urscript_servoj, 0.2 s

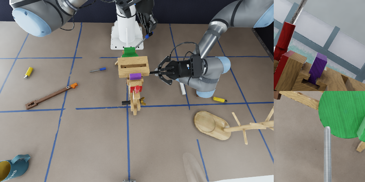R joints 24 -30 106 -108 108 141, 328 111 323, 3 29 -96, -89 -43 -16, 15. L joints -46 -132 -53 -225 -119 -62, 532 108 283, 5 -99 -9, -86 -9 50, 0. Camera 807 5 703, -41 7 -91, 6 100 5
servoj([0.4141, -0.5208, 1.8522, -1.8812, 1.8907, 2.4634]) # right
rq_move(213) # right
servoj([-0.8063, -2.3087, -0.9170, -3.9282, -2.0847, -1.0854]) # left
rq_move(255) # left

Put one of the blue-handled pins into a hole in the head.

servoj([0.4209, -0.6041, 1.9130, -1.8072, 1.8540, 2.0612]) # right
rq_move(255) # right
